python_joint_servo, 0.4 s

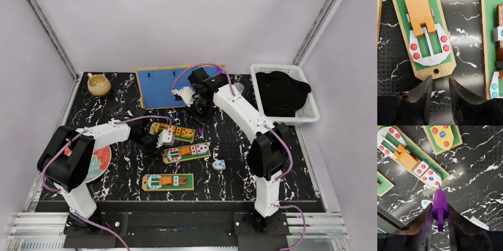R joints 31 115 110 -72 -8 -23, 341 -89 163, 13 24 -96, 82 -57 -3, 16. L joints -26 104 59 -29 42 59, 271 72 38, -10 -69 -72, -100 6 8, 22. Camera -124 -21 889, 54 -2 -84, 0 -100 2
right.servo_j([0.537, 2.001, 1.914, -1.250, -0.145, -0.405])
right.gripper.move(0.016)
left.servo_j([-0.454, 1.810, 1.037, -0.507, 0.730, 1.032])
left.gripper.move(0.022)

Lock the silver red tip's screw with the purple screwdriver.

right.servo_j([0.481, 1.911, 1.757, -1.277, -0.439, -1.077])
right.gripper.move(0.001)
left.servo_j([-0.469, 1.747, 1.010, -0.474, 0.702, 1.008])
